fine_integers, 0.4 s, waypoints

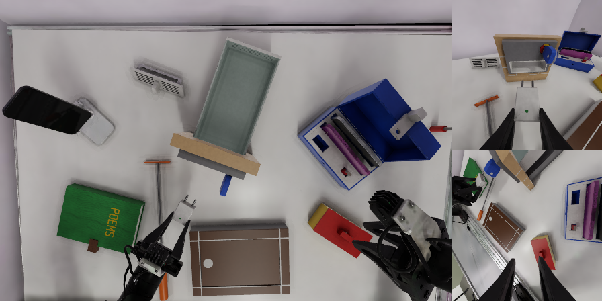R 362 -217 216, -3 50 -87, 57 -70 -42, 36. L 345 119 112, 82 -46 -34, -47 -88 5, 34. Camera 537 8 599, -8 2 -100, 0 -100 -2
36216,-21717,21610,-25068,-8011,-1766,3575,34475,11875,11225,22844,-5310,15751,3440

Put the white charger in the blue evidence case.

36707,-17074,28151,-22042,-4220,-679,3610,31810,-563,18746,17935,-5802,17016,2286
